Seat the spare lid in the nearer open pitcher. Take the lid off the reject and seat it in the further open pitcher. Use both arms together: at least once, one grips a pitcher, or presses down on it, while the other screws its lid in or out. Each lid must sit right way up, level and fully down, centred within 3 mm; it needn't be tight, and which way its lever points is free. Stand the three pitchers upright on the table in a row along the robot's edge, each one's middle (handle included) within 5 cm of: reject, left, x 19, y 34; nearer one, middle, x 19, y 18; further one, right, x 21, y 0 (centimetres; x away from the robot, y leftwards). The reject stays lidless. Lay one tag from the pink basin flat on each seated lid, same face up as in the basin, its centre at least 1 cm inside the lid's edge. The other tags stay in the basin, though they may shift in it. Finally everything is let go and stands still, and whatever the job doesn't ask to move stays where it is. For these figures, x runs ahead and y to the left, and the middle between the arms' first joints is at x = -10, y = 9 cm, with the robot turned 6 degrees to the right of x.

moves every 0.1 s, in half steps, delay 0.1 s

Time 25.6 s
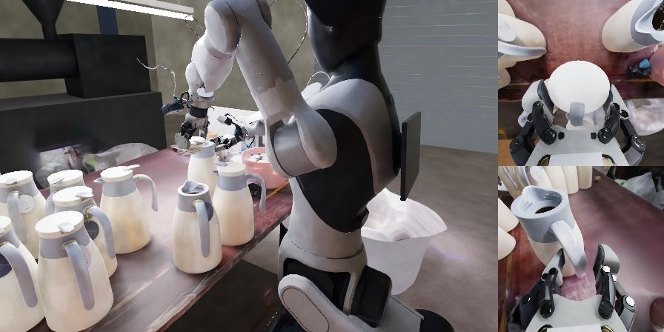C521 R456605573421528445443502582051e570551575 L450578506473594520557499582097e494490427

L508508640e488568611
L509510631
Re486488493 L505508591
Re484486492 L502504558
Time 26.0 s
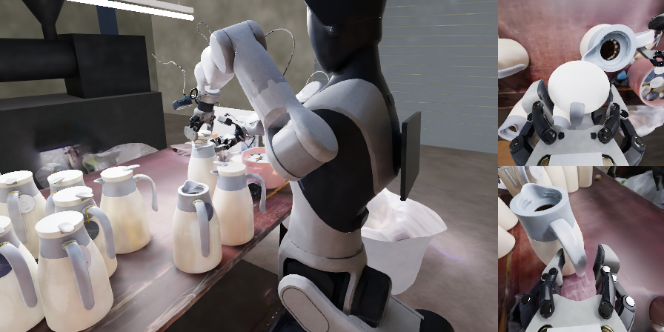C521 R456605573421528445443502582051e569550574 L452579533474595520557499582097e493502448

L497502523
L496504506
L497504497
L497502497
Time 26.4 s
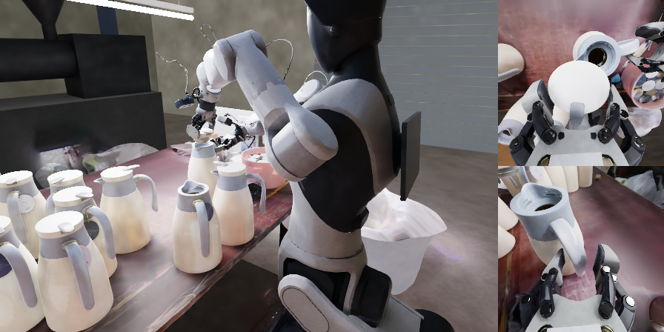C521 R457605573421529445443502582051e567548573 L452579538474594520557498582097e494506454

L497502497
L497504497
L498504496
L499504498
L499504498
L498504496
L498504496
L498504496
L498504496
L497504514
L498506531
L498508557500502500490
L495510571
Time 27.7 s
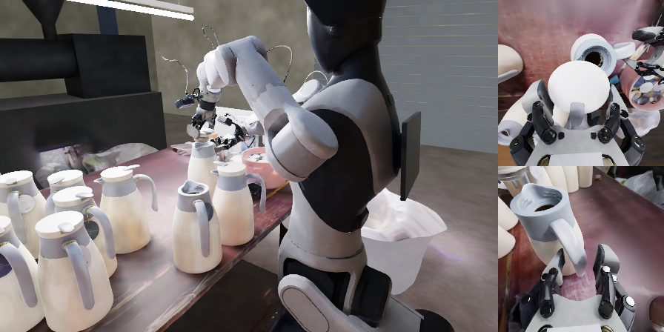C521 R457605573421529445443502582051e567548573 L452580543474595520557499582097e494511458

L496532554
L496552528
L499554507e477528501
L501546502e474520496
